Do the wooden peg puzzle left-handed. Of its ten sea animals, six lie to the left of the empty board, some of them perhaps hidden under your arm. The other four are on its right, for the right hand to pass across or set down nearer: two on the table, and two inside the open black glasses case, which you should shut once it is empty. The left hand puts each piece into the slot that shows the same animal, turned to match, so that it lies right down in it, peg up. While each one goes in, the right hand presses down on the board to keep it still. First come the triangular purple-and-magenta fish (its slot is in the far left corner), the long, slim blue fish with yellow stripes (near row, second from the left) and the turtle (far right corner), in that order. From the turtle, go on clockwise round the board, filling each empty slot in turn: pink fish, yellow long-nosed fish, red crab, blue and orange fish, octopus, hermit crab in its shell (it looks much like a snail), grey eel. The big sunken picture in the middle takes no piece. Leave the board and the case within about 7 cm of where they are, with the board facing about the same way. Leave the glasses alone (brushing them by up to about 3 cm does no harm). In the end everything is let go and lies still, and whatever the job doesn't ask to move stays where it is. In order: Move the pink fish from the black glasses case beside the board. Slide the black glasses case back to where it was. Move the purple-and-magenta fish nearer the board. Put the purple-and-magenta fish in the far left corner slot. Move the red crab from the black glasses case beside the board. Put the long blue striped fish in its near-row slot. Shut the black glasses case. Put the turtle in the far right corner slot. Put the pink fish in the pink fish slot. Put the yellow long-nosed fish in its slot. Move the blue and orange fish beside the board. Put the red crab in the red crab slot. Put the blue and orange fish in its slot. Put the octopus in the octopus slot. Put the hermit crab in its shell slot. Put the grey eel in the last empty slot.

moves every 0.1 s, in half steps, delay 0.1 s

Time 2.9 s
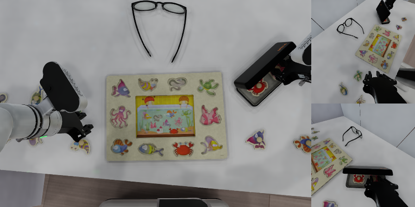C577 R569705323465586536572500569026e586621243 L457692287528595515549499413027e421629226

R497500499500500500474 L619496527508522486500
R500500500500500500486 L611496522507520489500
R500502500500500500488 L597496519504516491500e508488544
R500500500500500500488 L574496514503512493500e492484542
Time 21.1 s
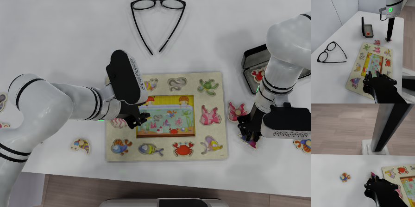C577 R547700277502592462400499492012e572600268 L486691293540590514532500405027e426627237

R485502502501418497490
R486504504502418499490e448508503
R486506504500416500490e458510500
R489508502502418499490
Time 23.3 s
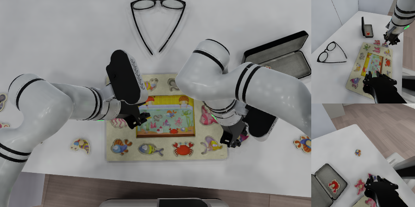C577 R542698277532591472434500425024e553600270 L486691293540590514532500405027e426627237

R492436495490576492476
R488442488490576494487
R492448486491578496500
R491466473489578497500
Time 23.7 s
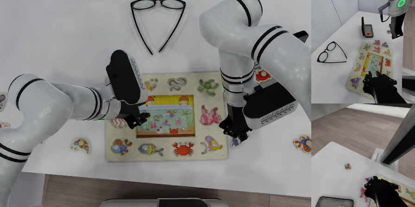C577 R540686274513587452404500473000e557596271 L486691293540590514532500405027e426627237

R494482462488576500500
R490492452488576503500
R493498453489578504500
R495500461488578507500
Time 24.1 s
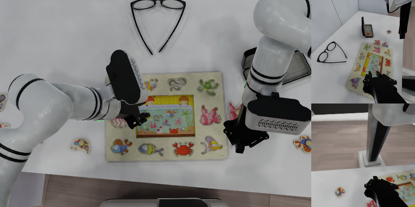C577 R536683265483582446405500530000e576599266 L486691293540590514532500405027e426627237

R497500472488580507500
R499502503490580506500e586532418
R501502530491578508500e565530422
R501506541493578509500
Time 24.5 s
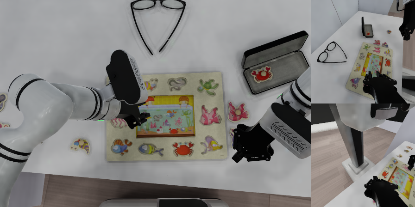C577 R535683266450577460437500578000e595605251 L486691293540590514532500405027e426627237

R498508543494578510500
R496526525496578512500
R494542506496580512500
R499530494497546507500
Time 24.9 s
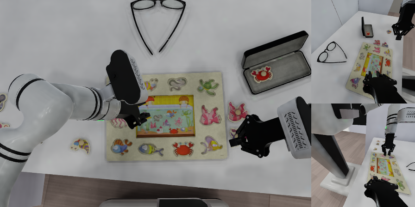C577 R533686272431572489483499599000e604609235 L486691293540590514532500405027e426627237

R501510495499512503500
R498498504
hold
hold
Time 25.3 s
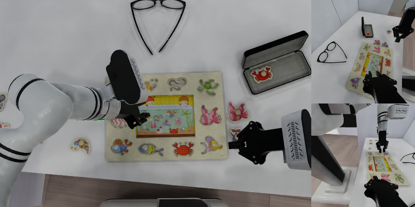C577 R533689271429570497496500600000e605613223 L486691293540590514532500405027e426627237

hold
R495526499500534504500
R490552494501568509500
R492564479499570510500
R489556486502564511500
R489546490502544508500
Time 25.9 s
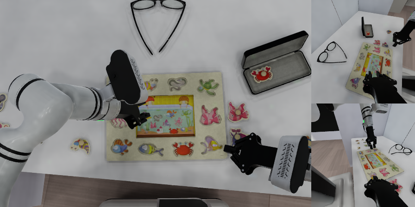C577 R532699271430566528537499593000e600618203 L486691293540590514532500405027e426627237

R489538490500526504500
R495524499499512503500
R495516499
R498510501
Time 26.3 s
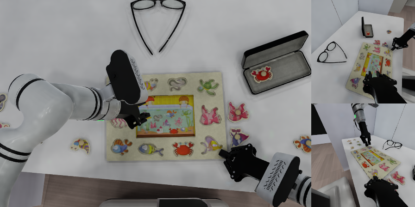C577 R531706269434564540552500586000e591622192 L486691293540590514532500405027e426627237

R497508502
R500508500
R501506497
R504506495
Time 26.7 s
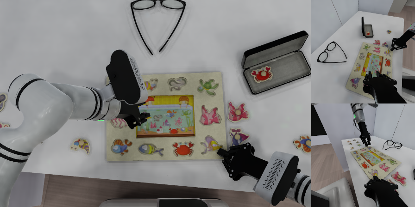C577 R530706270433563540552500585000e591623193 L486691293540590514532500405027e426627237

R504506495
R502506496
R502506496
R504506495
R504506495
R503480498497498495500
R502454499496498493500
R500422516498494489500
R500406523496492486500 Le476486514
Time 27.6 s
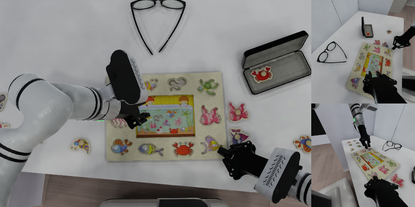C577 R529699270435565538552502585000e595620195 L486691293540590514532500405027e425627237

R495436570498488480500 Le471484517
R490478604494486478500 L496500505
R479486629498486480500
R474490628496486481500e463508661
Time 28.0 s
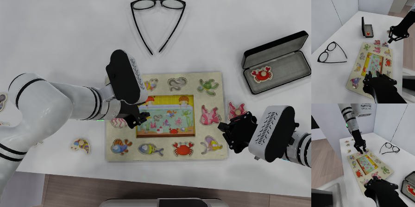C577 R528689289442576530547501588000e600616219 L486691293541590514532500405027e422625239

R473494626494488482500 Le479486515
R467492624494488482500 Le477484516
R447508571493488481500 L524504493
R424522522493488481500 L554510482498504501500
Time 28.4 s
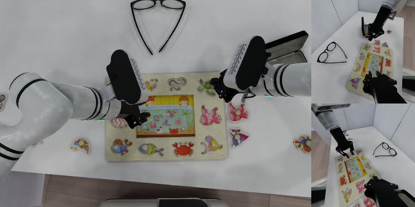C577 R523690312452585523542499591000e589615246 L487692293540591514533500406027e423625241

R442556511493488484500 L594514467500510500500
R469574535497492488500 L615518462500512500500
R482562529498496492500 L633520453499516498500e562492538
R476540519 L637520456501516497500e567486542
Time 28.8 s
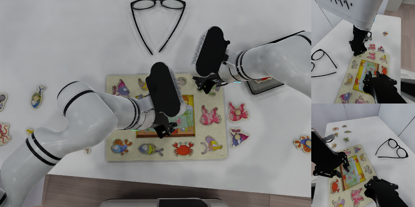C577 R516704316460590516536500593000e575614257 L509696285540591510526499403027e435626244

R485522514 L621518461502516499500
R492514502 L608518463502512499500
R496508500 L581512472501508497500
R497506502 L559508481499506498500e531464544
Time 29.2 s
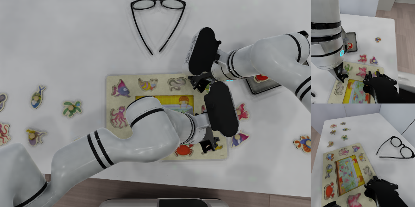C577 R514707317460590516536500593000e569614259 L531699278542591507517500401027e447622250

L527506491e514474531
L504500502
L492504507
L495502503
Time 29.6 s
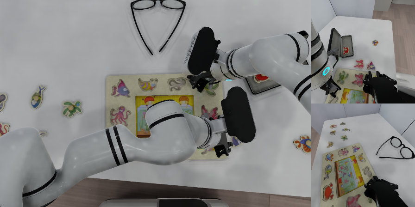C577 R514707318460590516536499593000e568614259 L535700277542591506515499401027e450619254

L495502503
L497502502
hold
hold
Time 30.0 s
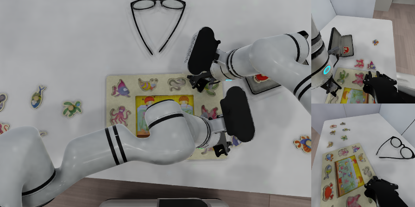C577 R514707318460590516536499593000e568614259 L534700277542591506516499401027e450619254

hold
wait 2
L518510503503500493500
L538522505503498486500
L539528503502498487500e514486515
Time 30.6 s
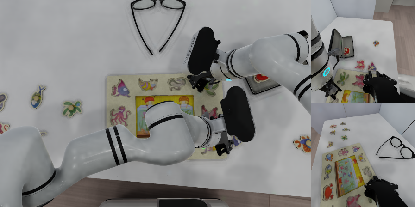C577 R514707318460590516536499593000e568614259 L537701278545589508516500401027e450619255

L534526503502498492500e519478521
L523518507
L515514505
L509508499499502498474
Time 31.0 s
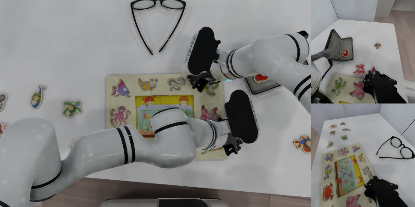C577 R514707318460590516536499593000e568614259 L542706279549587509518500402027e453616257

L503502498500502500474
L500500500500500500487
L500500500500500500490
L499502498500500500490
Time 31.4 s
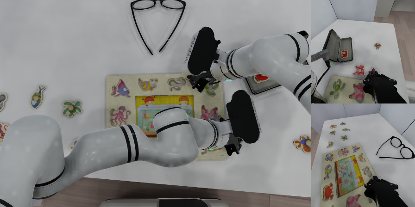C577 R514707318460590516536499593000e568614259 L543707278550586509517500401012e454615258

L499502498500500500490
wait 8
L494476501498496501490
L487450505498490501490
L449458532502472499490
L410478549503454501490e420506503
